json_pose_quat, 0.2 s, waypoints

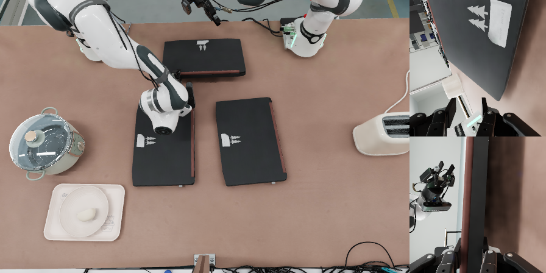R 190 -103 76, -94 11 -33, 34 9 -94, 30. L -83 84 111, 71 60 -36, -48 4 -88, 40. Camera 854 30 1052, -34 -1 -94, 1 100 -2
{"right": {"position": [0.190, -0.103, 0.076], "rotation": [0.457, -0.574, -0.578, 0.357], "gripper": 0.030}, "left": {"position": [-0.083, 0.084, 0.111], "rotation": [0.544, -0.678, 0.471, -0.148], "gripper": 0.040}}

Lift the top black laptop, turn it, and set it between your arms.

{"right": {"position": [0.181, -0.109, 0.073], "rotation": [0.416, -0.619, -0.567, 0.349], "gripper": 0.041}, "left": {"position": [-0.078, 0.087, 0.120], "rotation": [0.541, -0.676, 0.477, -0.150]}}
